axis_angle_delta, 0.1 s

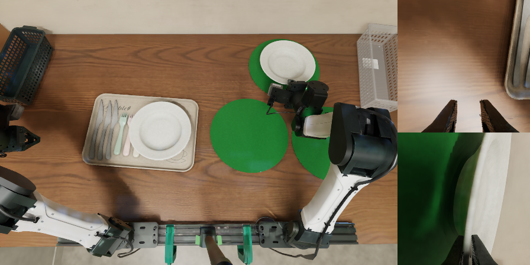R 514 -310 42, 90 -1 -44, 44 -1 90, 7. L 269 523 122, 27 -25 -93, 0 -97 26, 22. Camera 63 34 785, 33 -1 -95, 0 -100 1

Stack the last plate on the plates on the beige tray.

right position: -0.6 1.1 4.8; rotation: -0.04 -0.56 0.82 2.6; gripper: 0.0
left rotation: 0.54 -0.76 -0.37 0.1; gripper: 2.1
